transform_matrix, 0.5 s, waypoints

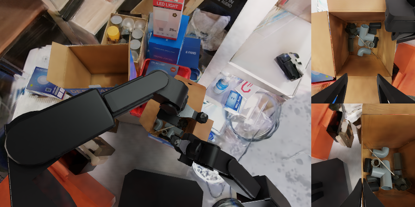R 389 23 305, 15 61 -77, 97 -26 -1, 2. L 482 53 402, -7 -7 -100, -96 26 5, 44. Camera 349 86 976, 27 5 -96, 17 -99 0
right matrix: 0.210 0.965 0.155 0.389 0.745 -0.261 0.614 0.023 0.633 -0.014 -0.774 0.305; gripper: 0.002
left matrix: -0.255 -0.965 -0.066 0.482 -0.963 0.259 -0.068 0.053 0.082 0.046 -0.996 0.402; gripper: 0.044

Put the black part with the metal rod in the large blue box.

right gripper: 0.000
left matrix: 0.171 -0.959 -0.226 0.476 -0.982 -0.185 0.039 0.046 -0.079 0.215 -0.973 0.389; gripper: 0.026
